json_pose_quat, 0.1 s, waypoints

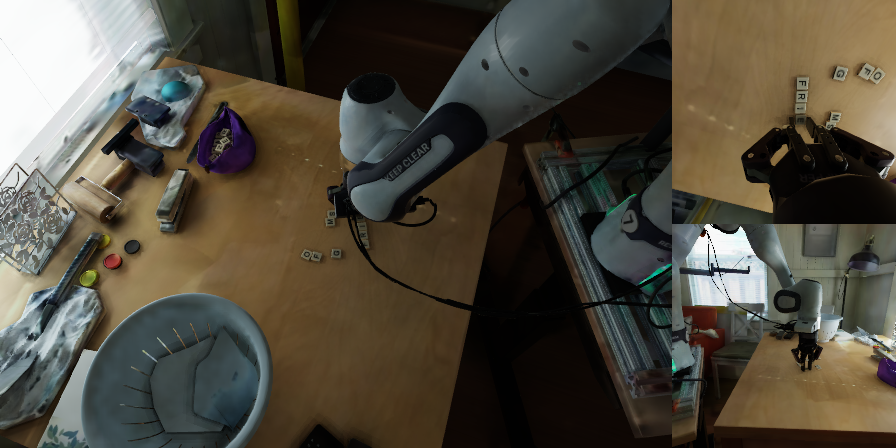R 491 -149 14, -1 0 -100, 100 0 -1, 28. Camera 586 342 821, -4 -50 -86, -100 10 0
{"arm": {"position": [0.491, -0.149, 0.014], "rotation": [0.002, -0.707, -0.707, 0.002], "gripper": 0.028}}

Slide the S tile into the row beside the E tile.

{"arm": {"position": [0.490, -0.150, 0.016], "rotation": [-0.001, -0.706, -0.708, 0.002]}}
